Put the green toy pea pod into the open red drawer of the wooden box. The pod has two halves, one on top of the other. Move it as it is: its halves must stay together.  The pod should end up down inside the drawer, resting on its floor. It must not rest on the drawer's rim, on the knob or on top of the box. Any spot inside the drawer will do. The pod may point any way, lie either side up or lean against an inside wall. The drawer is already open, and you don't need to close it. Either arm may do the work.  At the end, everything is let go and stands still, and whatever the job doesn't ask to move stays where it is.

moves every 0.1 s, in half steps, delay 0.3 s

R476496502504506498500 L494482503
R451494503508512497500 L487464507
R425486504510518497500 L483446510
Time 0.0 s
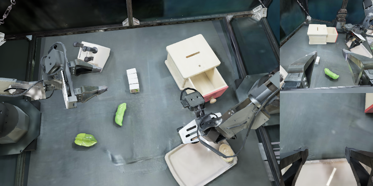C565 R537697308476593527409488460063 L471648333592529527531488406063

R444486500506512499500 L487442511495498493500
R439484502506514499500 L489442511493496493500
R458488498504508498500 L491446507493498493500
R450486501506510499500 L489440507493498493500
R436482501508514499500 L485428509491498491500
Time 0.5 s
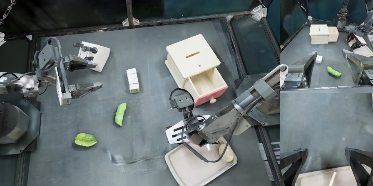C565 R529697309482592535406494467063 L468644334591532527531492405063

R417480504510518499500 L481418510491496491500
R417478504508518499500 L481418510491496491500
R417478508510518499500 L485430509493498491500
R415478507510520501500 L487438507495500491500
R417476508510518501500 L491446507497498492500
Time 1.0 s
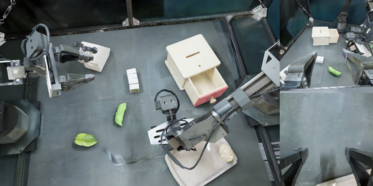C565 R515696310490590543402500478063 L464633336590533527532491406063

R416476512510518503500 L495456506499498492500
R412474513512518505500 L500468504501500494500
R420474514510518505500 L500474504501500494500
R424474516509516507500 L501476506501498492500
R430472519509514509500 L502476504503498492500
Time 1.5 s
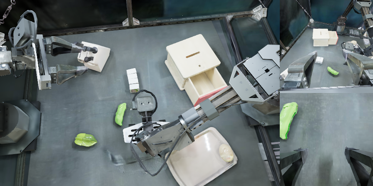C565 R501695311498586550400503491063 L462627336591533526532488406063

R436472518507512511500 L502476504503500492500
R450474513505510509500 L502480500
R459474512503508508500 L502486502
R465474510503506508500 L502494502
R467472511503506510500
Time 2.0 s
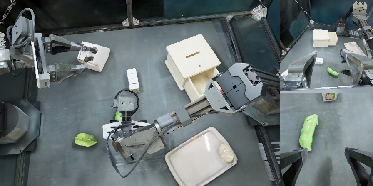C565 R487694315502583556400501502063 L462625337591531526531488406063

R471472511503506510500
R473472511503504510500
R477472510501504508500
R479472508501502508500
R479472508501502508500
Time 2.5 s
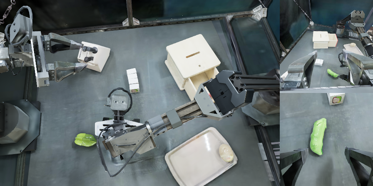C565 R482694316503581559400499507063 L462624337592530527531488406063

R479472508501502508500
R481474506501502508500
R485472505501502508500
R490472503499502506500
R490472503499502506500
